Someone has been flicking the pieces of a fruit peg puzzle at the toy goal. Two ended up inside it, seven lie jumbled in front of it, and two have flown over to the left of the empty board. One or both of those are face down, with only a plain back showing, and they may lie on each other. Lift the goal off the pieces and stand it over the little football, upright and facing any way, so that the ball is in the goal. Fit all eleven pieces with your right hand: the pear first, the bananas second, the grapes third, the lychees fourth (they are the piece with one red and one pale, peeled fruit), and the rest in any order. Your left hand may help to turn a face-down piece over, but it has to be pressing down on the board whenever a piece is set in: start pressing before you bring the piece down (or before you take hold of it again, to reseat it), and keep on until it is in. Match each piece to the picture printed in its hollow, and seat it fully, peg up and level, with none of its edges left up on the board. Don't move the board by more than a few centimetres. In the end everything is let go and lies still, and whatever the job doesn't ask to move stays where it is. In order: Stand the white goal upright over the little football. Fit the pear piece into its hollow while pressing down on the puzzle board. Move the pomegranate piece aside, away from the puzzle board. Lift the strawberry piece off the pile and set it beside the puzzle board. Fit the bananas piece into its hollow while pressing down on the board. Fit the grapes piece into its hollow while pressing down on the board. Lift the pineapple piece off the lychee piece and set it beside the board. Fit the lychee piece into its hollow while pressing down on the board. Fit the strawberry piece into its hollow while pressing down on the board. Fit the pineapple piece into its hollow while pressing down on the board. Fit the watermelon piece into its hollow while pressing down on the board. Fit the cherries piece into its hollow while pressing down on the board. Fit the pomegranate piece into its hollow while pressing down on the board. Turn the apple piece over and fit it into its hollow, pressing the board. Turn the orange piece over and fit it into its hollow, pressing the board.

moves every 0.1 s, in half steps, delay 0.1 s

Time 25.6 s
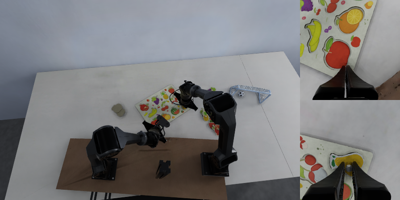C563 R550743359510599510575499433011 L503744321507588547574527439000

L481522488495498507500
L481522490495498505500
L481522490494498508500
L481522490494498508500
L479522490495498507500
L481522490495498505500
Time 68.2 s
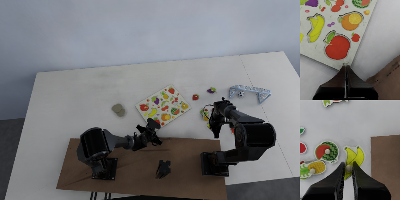C563 R583731320516599495495496400011 L501743317530582548581505441000

R441486521496452501490 L511454512511502495500
R441488520496452501490 L512452516511502493500
R437490520496452499490 L514450515513502493500
R435492521496452499490 L514450517513500493500
R433492521496452499490 L514450517512498491500
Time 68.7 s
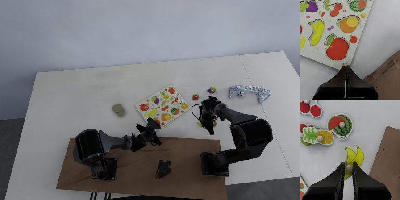C563 R570730324516599499529494404011 L501739317531582549579507439000

R431490522496450499490 L513450520514494491500
R427490523496450499491 L511452520516492488500
R426490525496450499490 L509454523518490488500
R423490523498452498490 L507458523517488486500
R421490524498454498490 L507462521518488488500
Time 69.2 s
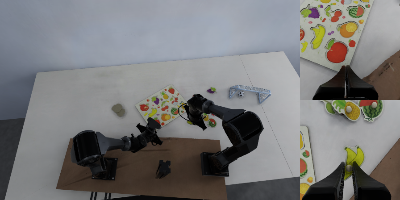C563 R555730328516599502560492420011 L502736317532579552580506441000

R419490524500454498490 L504464520516490488500
R420490526500456498490 L504466520516490488500
R420488526500458500490 L502468520515490486500
R422488526500458500490 L504468520515490486500
R422488526502460500491 L504470520515490486500
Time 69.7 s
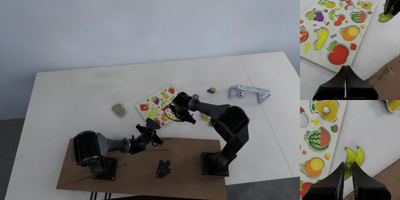C563 R538729333514599506580492441011 L502735318533575557583505445000

R419490524502462500490 L506472519515490486500
R419488524504464499490 L506478519515492486500
R420488526504464499490 L506484519515492486500
R420488526504464501491 L506486519515494486500
R420488528504466501490 L508488519514494489500
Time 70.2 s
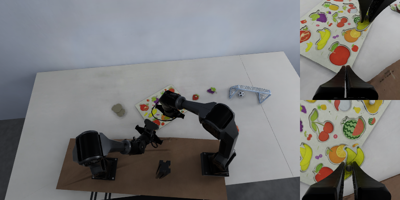C563 R521729338511599510593494463011 L501737318534572560586502448000

R420486526506466501490 L510488518514496489500
R424486525506468501490 L512488516512496491500
R447488518504478501490 L512482516512498491500
R454488516504482501490 L512480516512498491500
R458488516504482501491 L512480516512498491500
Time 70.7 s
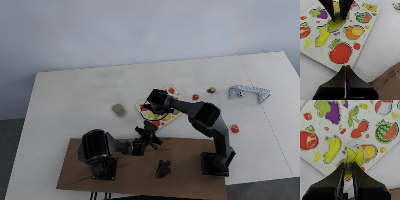C563 R508729342507599514598496480011 L501740318534572561586502449000

R456488516504482501490 L512480518512498491500
R462488513504484501491 L514478515510498492500
R470494511504488501490 L514478515510498492500
R477500509504492499490 L512476518510498492500
R481502508504492499490 L512476518512498491500
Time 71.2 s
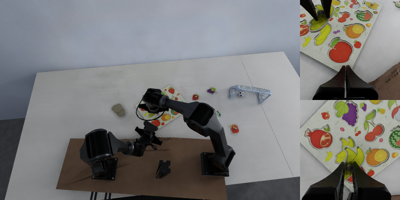C563 R501730343505599515599497488011 L501742318534572561586502449000

R482500510504492501491 L514476517512498491500
R482500510504492501490 L512476518512498491500
R478498511507492503490 L512476518512498489500
R478498511507494503490 L514474515512500489500
R482494510505494503490 L514472517510498492500
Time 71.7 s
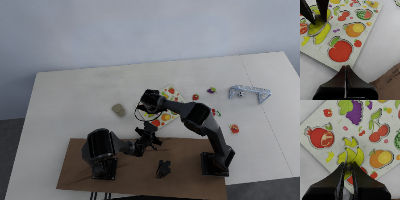C563 R500732343506599515599496491011 L501743318534572561586502449000

R486490511505496503491 L512470518510498492500
R488488511505498503491 L512470518510498492500
R488486511505498503491 L514470517510498492500
R490488508505498503490 L512472516510498492500
R490488508505498503491 L511478514508498492500
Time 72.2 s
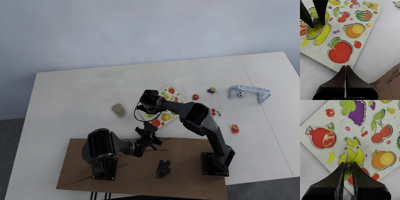C563 R499732344505599516600496491011 L502741319535569563586502450000

R492490508 L508484508505498495500
R493492506 L507492503
R497494503 L504496499
R498496500
R498496500
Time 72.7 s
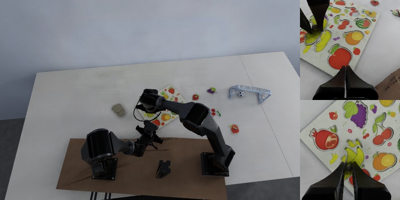C563 R498732345505598517600497492011 L503739320537567565587501450000

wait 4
L498514500
L498528500500502498500
L496530501
L496530499
L491528496495500505500
L486528491494500508500
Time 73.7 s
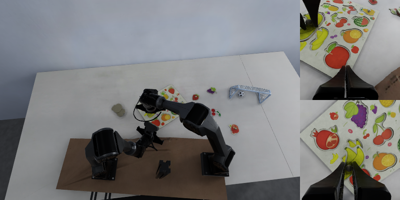C563 R498731345504598517600497492011 L504743320538566564586500449000

L483530487492500508500
L482534486488500509500
R502514502 L483530487490500508500
R503526503498500502490 L487524489492500508500
R505534505 L488522490493500506500
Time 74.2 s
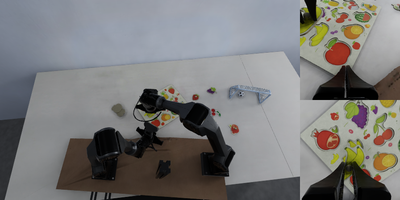C563 R497732345503598518600499492011 L503744319537568563586500449000

R510532500 L488522490493500506500
R516536498495500497490 L488522490493500506500
R516538498493500495490 L486522491494500508500
R516538498493502495490 L488520490494502508500
R516538498493502495490 L488520490494502508500
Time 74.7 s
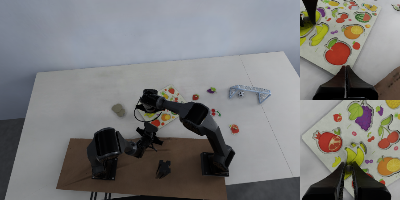C563 R497735346501598519600500494011 L503744319537568563586499450000

R516538496493502497490 L488518490493502506500
R516538496493502497491 L490516492495502505500
R515532495493502497491 L490516494495500505500
R513526493495502497490 L492514494495500505500
R513522493495502497490 L492512494495500505500
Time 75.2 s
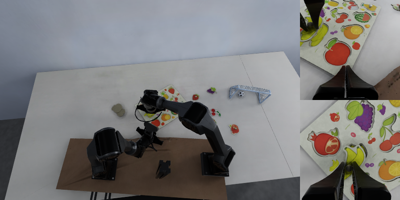C563 R497738347500598518600501494011 L503744320538568563586500449000

R513522493495502495490 L490514494495500505500
R513520493495502495490 L490514492495500505500
R513520493495502495491 L492514494495500503500
R511516493495502497490 L492512494495500503500
R509510496 L492512494495500503500
